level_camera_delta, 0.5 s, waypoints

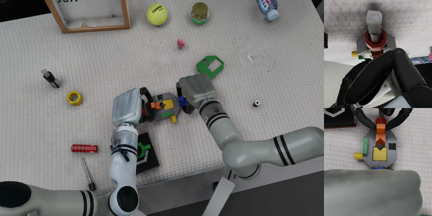R 65 756 275, -47 87 -14, -29 0 96, 28, tips -16 97 109, -33 122 134, -29 87 77, -41 86 60, -60 81 54. L -22 728 255, 79 56 27, -25 -11 96, 15, tips 15 96 107, 41 110 135, 36 84 80, 49 85 63, 64 81 53. Camera 770, 0 95 32, 100 0 0

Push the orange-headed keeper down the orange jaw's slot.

R500500500500500500472t500500500i500499500 L500500500501500500506t500500500l500500500
